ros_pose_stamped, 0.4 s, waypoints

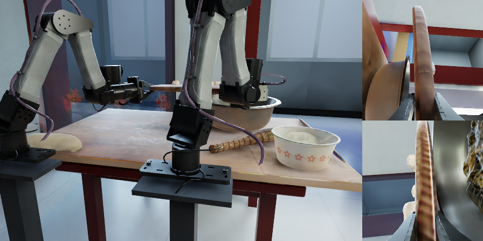R 413 -323 166, 96 25 -9, -9 -1 -100, 15. L 468 13 155, 84 -54 1, 4 8 100, 16. Camera -507 -332 294, 94 21 -26, 22 -98 0
right_pose: {position: {x: 0.4128, y: -0.3225, z: 0.1659}, orientation: {x: -0.581, y: 0.454, z: -0.411, w: 0.537}}
right_gripper: {position: 0.0153}
left_pose: {position: {x: 0.4681, y: 0.0130, z: 0.1554}, orientation: {x: 0.600, y: 0.365, z: 0.315, w: 0.639}}
left_gripper: {position: 0.0164}

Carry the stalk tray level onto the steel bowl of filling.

right_pose: {position: {x: 0.4319, y: -0.4273, z: 0.1871}, orientation: {x: -0.601, y: 0.402, z: -0.407, w: 0.557}}
right_gripper: {position: 0.0000}
left_pose: {position: {x: 0.4727, y: -0.0920, z: 0.1607}, orientation: {x: 0.592, y: 0.355, z: 0.384, w: 0.613}}
left_gripper: {position: 0.0000}
